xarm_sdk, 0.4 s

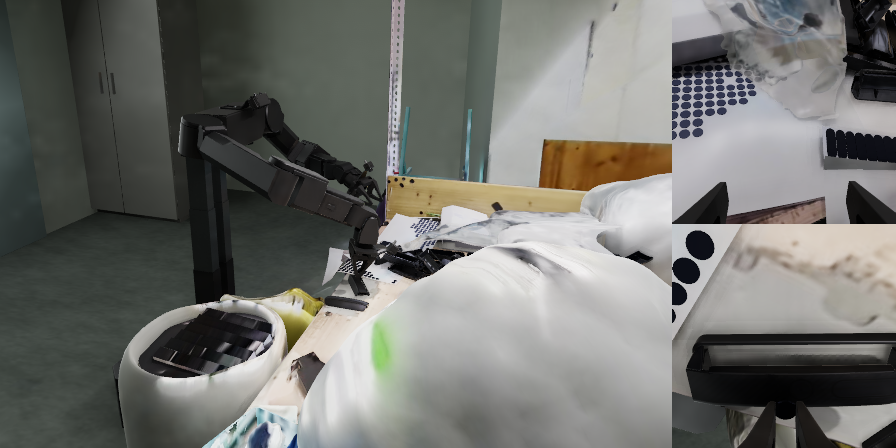R 491 -177 44, -15 -8 -98, 50 -87 -1, 10. L 416 247 134, 81 -30 -50, -34 -94 0, 59. Camera 984 -1733 795, -32 88 -34, 94 34 0
right.set_servo_cartesian([490.7, -176.5, 44.4, -179.7, 9.9, 29.9])
right.set_gripper_position(82)
left.set_servo_cartesian([416.1, 247.5, 133.8, 179.6, -59.8, -19.6])
left.set_gripper_position(502)

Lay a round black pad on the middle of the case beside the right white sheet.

right.set_servo_cartesian([493.9, -180.6, 40.4, -179.9, 9.7, 29.6])
right.set_gripper_position(41)
left.set_servo_cartesian([416.0, 247.4, 133.8, 179.6, -59.8, -19.6])
left.set_gripper_position(510)
